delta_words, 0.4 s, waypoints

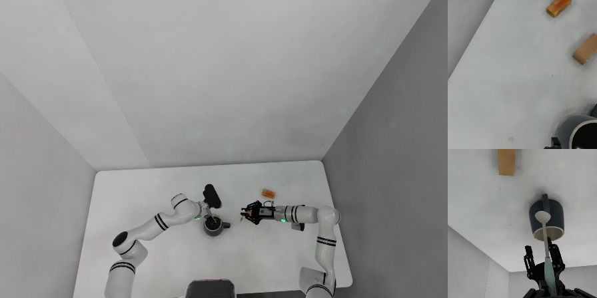R 79 1073 313, -83 52 19, -22 0 -98, 12. L -57 1191 337, 19 97 18, 46 8 -89, 51. Camera 1303, 0 87 49, 100 0 0

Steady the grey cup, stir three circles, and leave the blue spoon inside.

R right 0 close 12 L left 5 up 3 near 10 tipaway 9 ccw 4 tipright 13 open 4
